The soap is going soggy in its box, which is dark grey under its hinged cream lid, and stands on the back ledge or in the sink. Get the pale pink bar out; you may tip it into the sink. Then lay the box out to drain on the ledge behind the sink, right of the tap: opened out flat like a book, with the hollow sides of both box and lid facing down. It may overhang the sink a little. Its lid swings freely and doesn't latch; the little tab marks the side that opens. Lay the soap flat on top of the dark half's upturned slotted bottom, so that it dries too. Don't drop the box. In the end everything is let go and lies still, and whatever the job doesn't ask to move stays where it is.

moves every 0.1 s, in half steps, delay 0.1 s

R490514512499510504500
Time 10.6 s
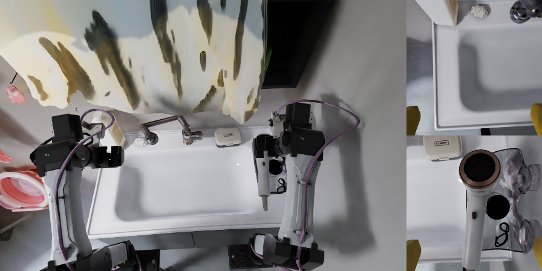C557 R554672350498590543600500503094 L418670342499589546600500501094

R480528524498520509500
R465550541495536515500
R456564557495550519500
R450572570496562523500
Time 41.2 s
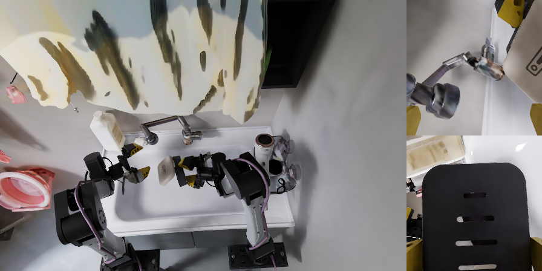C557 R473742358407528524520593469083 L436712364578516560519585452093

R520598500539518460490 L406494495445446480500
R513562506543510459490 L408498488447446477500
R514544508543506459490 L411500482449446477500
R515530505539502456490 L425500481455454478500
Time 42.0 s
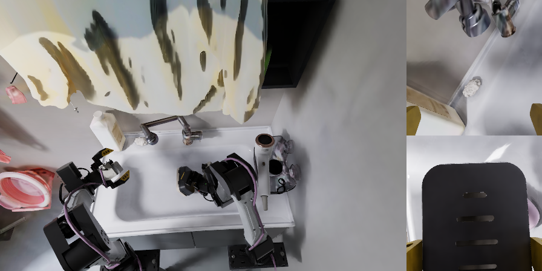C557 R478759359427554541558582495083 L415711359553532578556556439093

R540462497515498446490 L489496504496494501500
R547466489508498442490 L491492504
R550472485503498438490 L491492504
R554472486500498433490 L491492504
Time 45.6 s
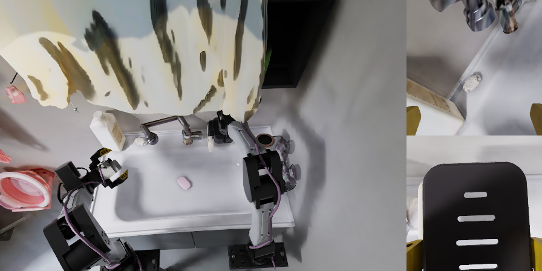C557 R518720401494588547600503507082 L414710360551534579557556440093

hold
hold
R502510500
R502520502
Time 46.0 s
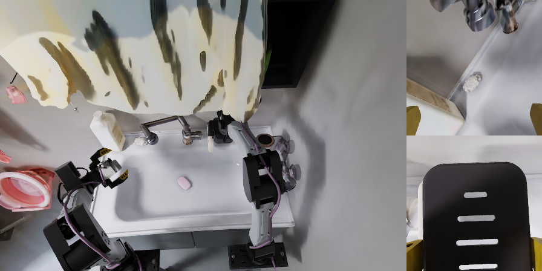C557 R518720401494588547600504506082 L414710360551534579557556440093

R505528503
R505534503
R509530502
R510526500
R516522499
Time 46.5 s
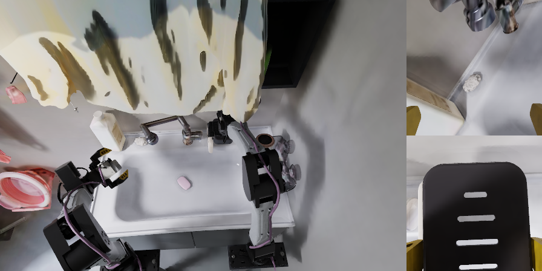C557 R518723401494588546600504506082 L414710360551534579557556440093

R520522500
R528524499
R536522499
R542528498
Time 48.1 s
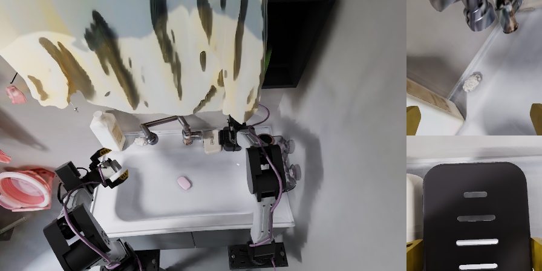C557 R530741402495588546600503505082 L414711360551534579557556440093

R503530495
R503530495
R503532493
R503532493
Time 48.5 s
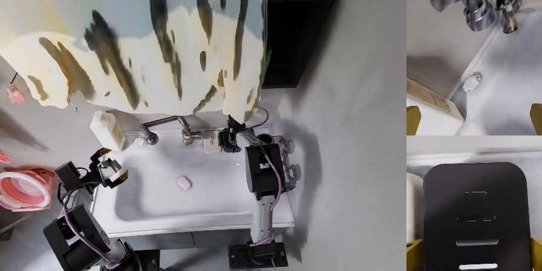C557 R530744402495588547600503505082 L414711360551534579557556440093

R502528491
R504522491
R504516491
R506516491
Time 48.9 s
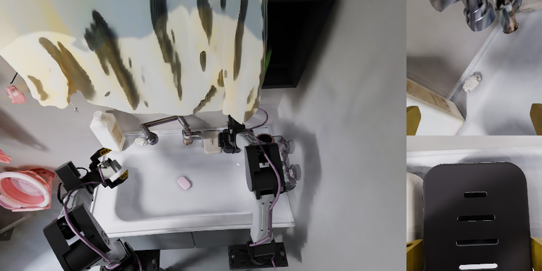C557 R530745403495588547600503505082 L414711360551534579557556440093

R506516491
R506514491
R504514489
R504512487
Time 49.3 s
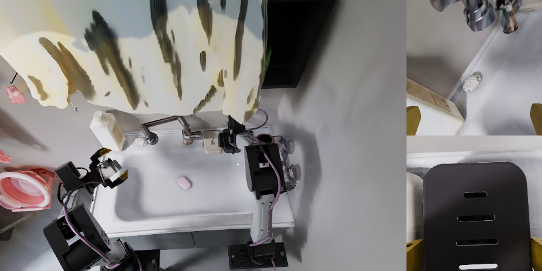C557 R531746403496587549600501506082 L414711360551534579557556440093

R502512487
R502512487
R502512487
R504512487
R502512487
R502512487
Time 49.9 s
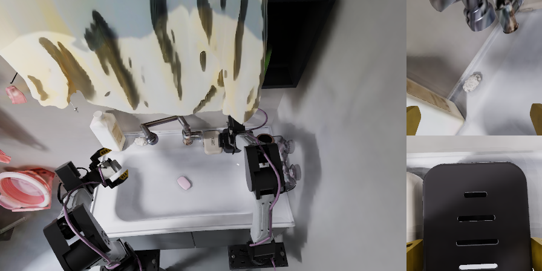C557 R531746403497587549600500506082 L414711360551534579557556440093

R500512488
R500510488
R502508489494500501514
R507504495494500501509
R507502493494500501507
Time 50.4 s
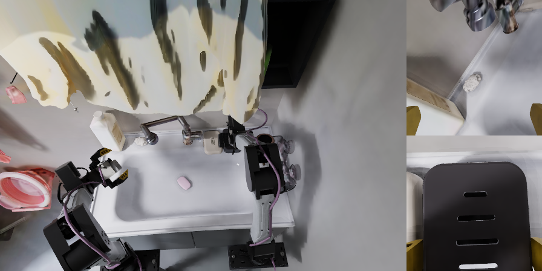C557 R531746403497587549600500506088 L414711360551534579557556440093

R504492501
R499480506
R499470506
R499456506
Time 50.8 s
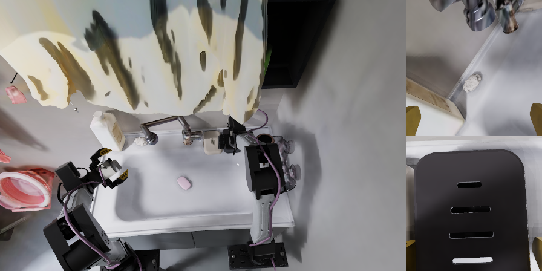C557 R532747401497588547600500506091 L414711360551534579557556440093

R499442508
R498430511
R499416514509500502500
R498416521513500502500
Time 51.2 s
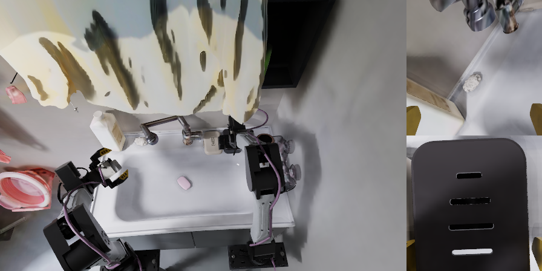C557 R532747399498591542600500506091 L414711360551534579557556440093

R497418527515500503500
R496426531517500503500
R497434529517500503500
R497436527517500503500
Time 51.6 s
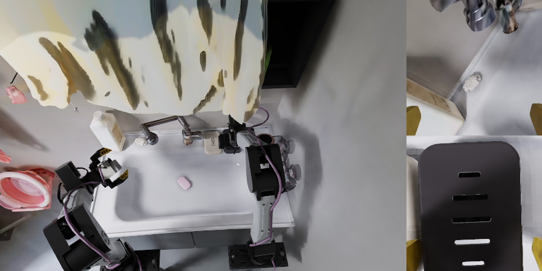C557 R532745399498591541600500506091 L414711360551534579557556440093

R497436529517500503500
R497442529515500503500
R498458523511500502500
R499484508
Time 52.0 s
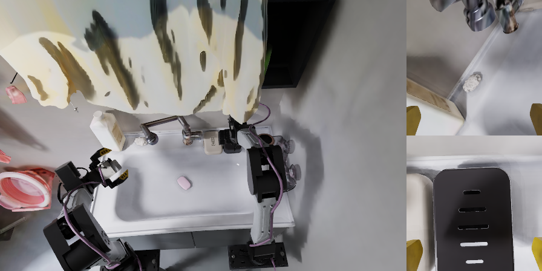C557 R531736403497588548600500506091 L414711360551534579557556440093

R499506496
R499512494
R499510496
R499510496
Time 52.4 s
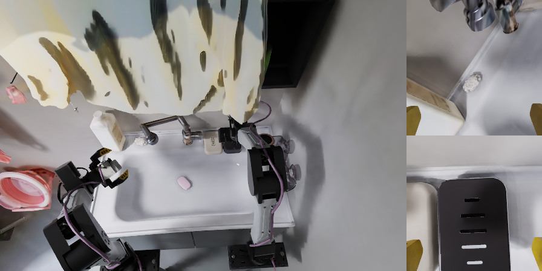C557 R532735403497588548600500506091 L414711360551534579557556440093

R499510496
R500508498
R500508498
R500508498
R500508498
R500508498
R490498488498496500500
R478490480
R449482453500488500495
R420472431500482500495
R390466412504474501493
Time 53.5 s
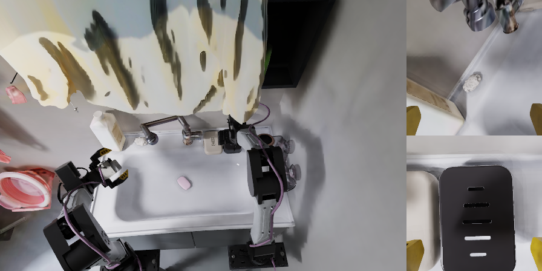C557 R529737398496589545600500508088 L414711360551534579557556440093

R378464413509472502495
R387496415507470503495
R396524424507470503500
R405558436509466502500
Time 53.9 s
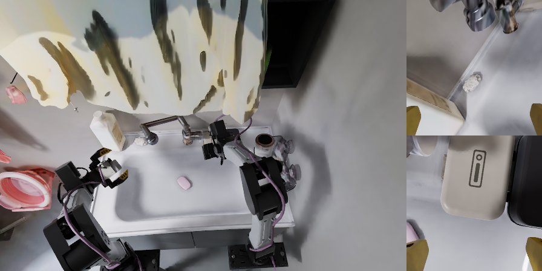C557 R508737380487590541596500529080 L414711360551534579557556440093

R408576442509462504500
R403584451511458506500
R398594456512454508500
R398602452511452506500
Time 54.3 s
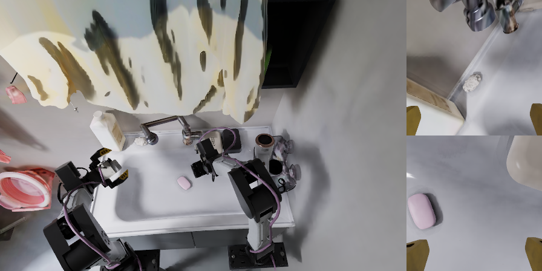C557 R497750369481590538590500545080 L414711360551534579557556440093

R399600449509452506500
R409578460512458508495
R421560470512464510495
R447530487512476510500
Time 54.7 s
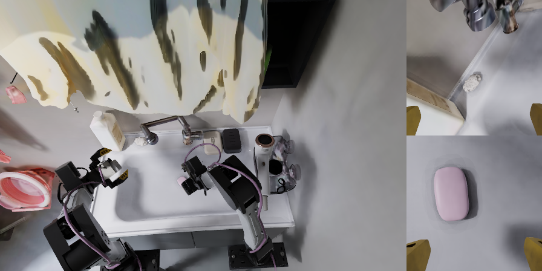C557 R484767359473591532577501564077 L414711360551534579557556440093

R467512500510486508500
R483500505507494507500
R488500502505496503500
R491504498
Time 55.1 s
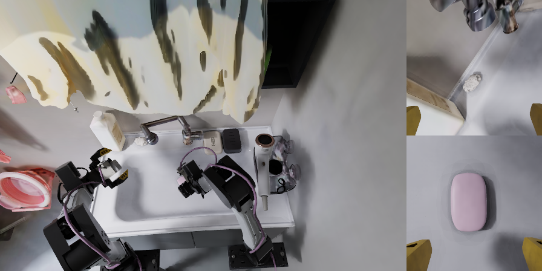C557 R480769358468589533573501569076 L414711360551534579557556440093

R493506495
R495506495
R497506494
R499504494
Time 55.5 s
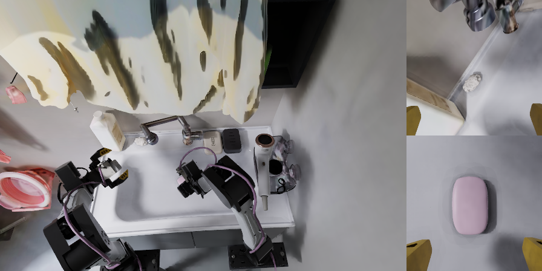C557 R479769358467588534572500570076 L414711360551534579557556440093

hold
hold
hold
hold
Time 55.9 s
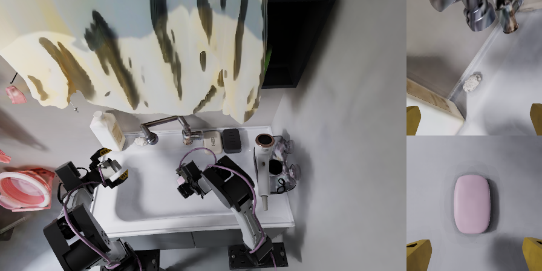C557 R479770358467588534572500570076 L414711360551534579557556440093

hold
R491510508
R481520518
R470528526500500500495
R464522535502502502495
R464514535
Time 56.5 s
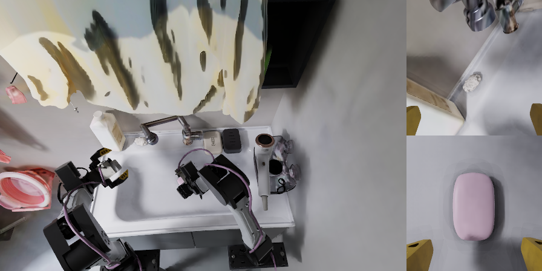C557 R477774359468589532571501570072 L414711360551534579557556440093

R475504529503504504500
R482506524503504504495
R487508519502504502495
R487510519
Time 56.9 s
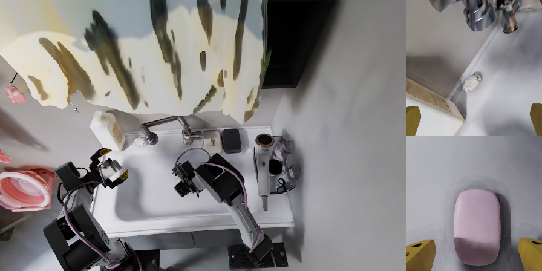C557 R474777361467589532570500571068 L414711360551534579557556440093

R487510519
R487502519505504503500
R489502518505504503500
R489504516505504503500
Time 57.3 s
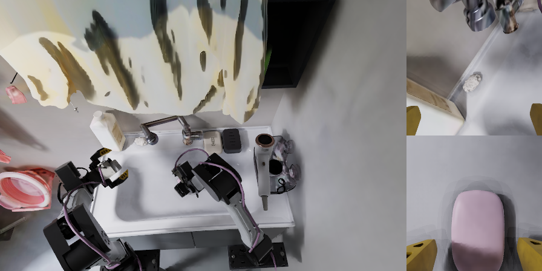C557 R473780362467589532570501571067 L414711360551534579557556440093

R491506516503504504500
R491502516503504504495
R491496516503506504495
R493494516503506504500
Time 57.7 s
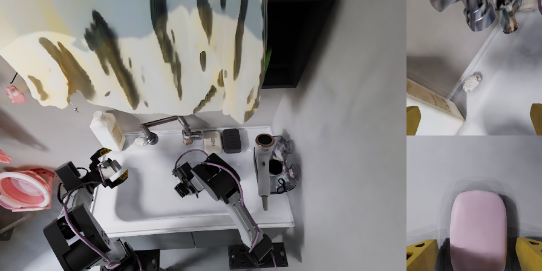C557 R473781362467589532570500571062 L414711360551534579557556440093

R492494514503504504500
R492494514
R494496513
R494496511
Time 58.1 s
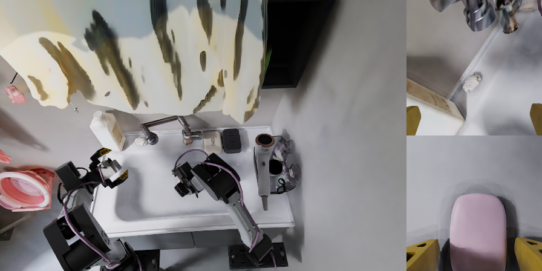C557 R472781363467589532571501571062 L414711360551534579557556440093

R498496509
R499498506
hold
R500500502500502498495
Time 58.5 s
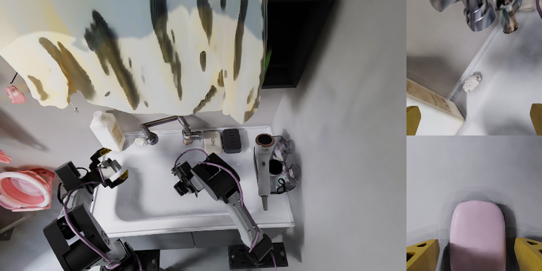C557 R472781363466588533571501570062 L414711360551534579557556440093

R502500502500502498495
R502500500500500498492
R504502497500500498492
R504502497500500498492
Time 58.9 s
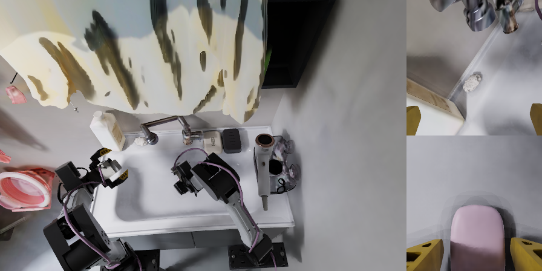C557 R471780364466588534572501570051 L414711360551534579557556440093

R504502497500500498492
R504502497500500498492
R504502497500500498492
R503502495500500498492
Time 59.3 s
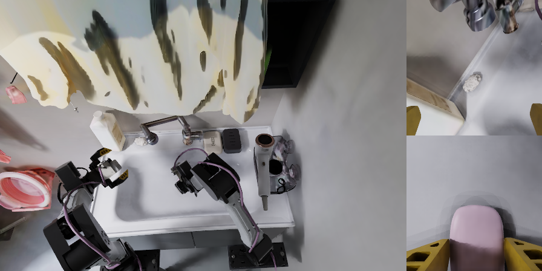C557 R471780364466588534572501570044 L414711360551534579557556440093

R504502497500500498495
R504502497500500498495
R504502497500500498506
R504502497
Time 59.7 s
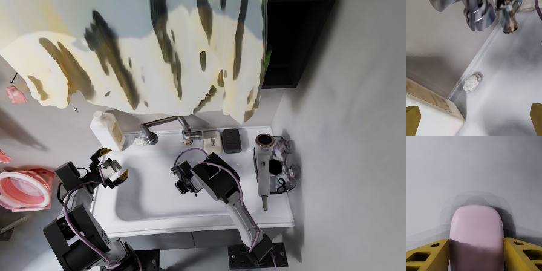C557 R471780364466588534572501570043 L414710360551534579557556440093

R504502497
R504502497
R504502497
R504502497
R504502497
R504502497
R504502497
R504502497
R504502497
R504502497
R504502497
R504482497
R506462499
R523428506498510500500
R532394519500516502500
R550362540505528507500
R568346559510540510500
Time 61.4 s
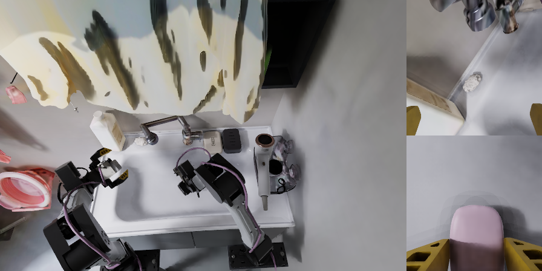C557 R478772362472590532575500566043 L414710360551534579557556440093

R588348559508548509500
R597358553503550508500
R600366547501550506500
R600368545501550506500
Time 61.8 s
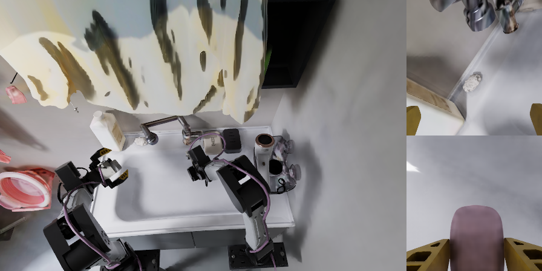C557 R494751370481589541590499544043 L414710360551534579557556440093

R594380560503544506500
R589388575507540507500
R588414594507534507500
R586436602507528505500
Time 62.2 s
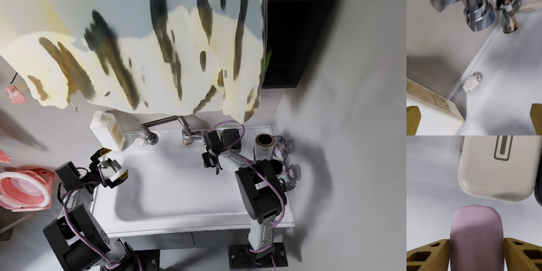C557 R511739379491590543597499522043 L414710360551534579557556440093

R582452613507522505500
R578472614507518505500
R566480596505512503500
R552478582505508505500
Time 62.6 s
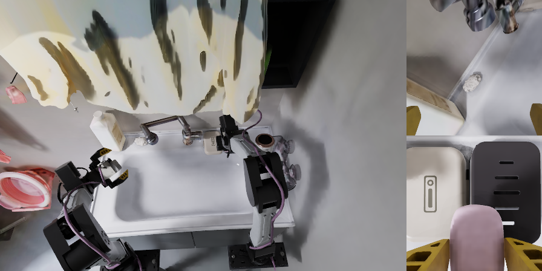C557 R525735393498590545600498508043 L414710360551534579557556440093

R523472559507502507500
R503472540509498506500
R491474526509494506500
R488474525509494506500
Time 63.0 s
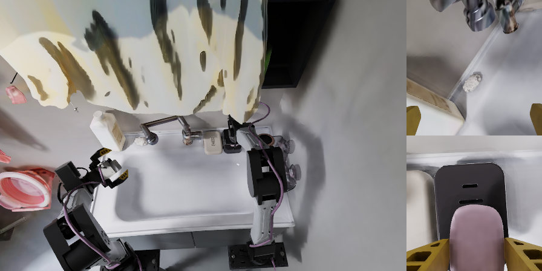C557 R532736399500590543600498503043 L414710360551534579557556440093

R487474527509494506500
R487474527509494506500
R491476526509496506500
R493484518507498505500
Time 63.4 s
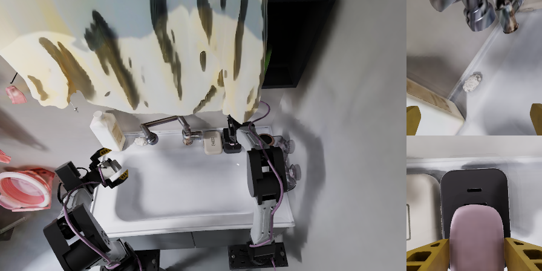C557 R531734401498589545600499505043 L414710360551534579557556440093

R496494509
R497496507
R499496508
R501498506
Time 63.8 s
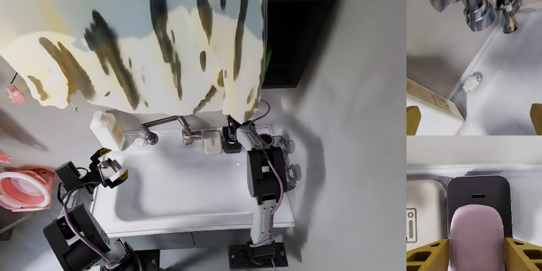C557 R530733402497589546600501506044 L414710360551534579557556440093

R501498504
hold
hold
hold
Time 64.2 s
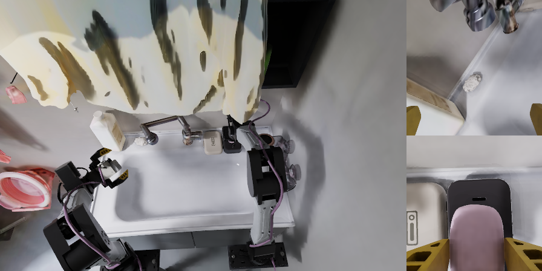C557 R530732402497588547600501506044 L414710360551534579557556440093

hold
R503508504
R504518509500498498500
R506528513
R507530515
R509524515
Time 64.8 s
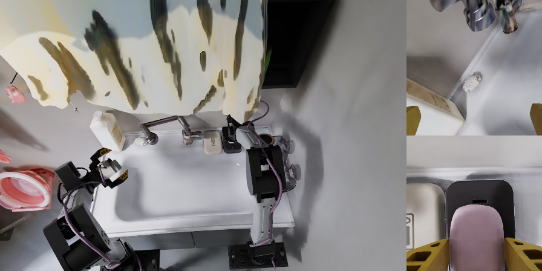C557 R530736403497589546600500507044 L414710360551534579557556440093

R506512513
R504506511
R504506509
R503512508
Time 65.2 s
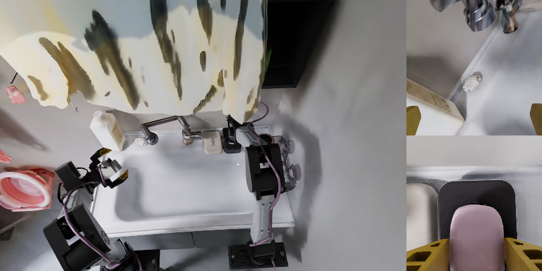C557 R530739405497589546600500507044 L414710360551534579557556440093

R503516504
R504518501
R504514499
R505512495
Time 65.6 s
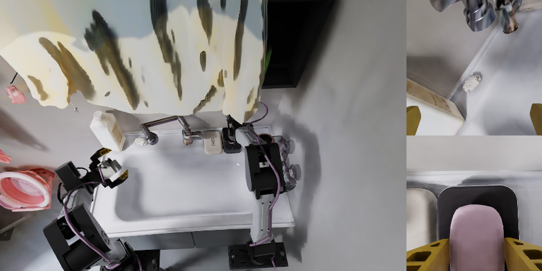C557 R530740406497588548600500507044 L414710360551534579557556440093

R505512493
R505512493
R504512491
R504512491
